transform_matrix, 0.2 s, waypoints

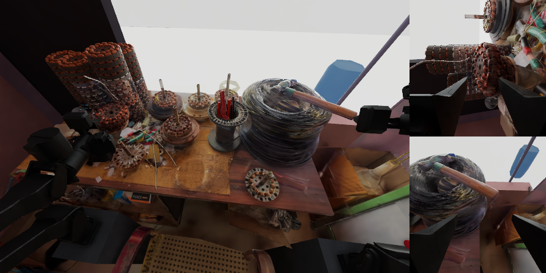R 310 -405 288, 76 -2 -64, 0 -100 3, 83. L 293 422 185, 98 13 -18, -18 -1 -98, 47. Camera -34 17 569, 64 7 -76, 11 -99 0
right matrix: 0.644 -0.004 0.765 0.310 0.020 -1.000 -0.023 -0.405 0.764 0.030 -0.644 0.288; gripper: 0.083
left matrix: 0.132 -0.177 0.975 0.293 -0.991 -0.009 0.133 0.422 -0.015 -0.984 -0.176 0.185; gripper: 0.047

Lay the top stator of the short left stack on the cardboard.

right matrix: 0.646 -0.004 0.764 0.310 0.020 -1.000 -0.023 -0.405 0.763 0.030 -0.645 0.288; gripper: 0.085
left matrix: 0.148 -0.161 0.976 0.293 -0.989 -0.021 0.147 0.421 -0.003 -0.987 -0.163 0.183; gripper: 0.048
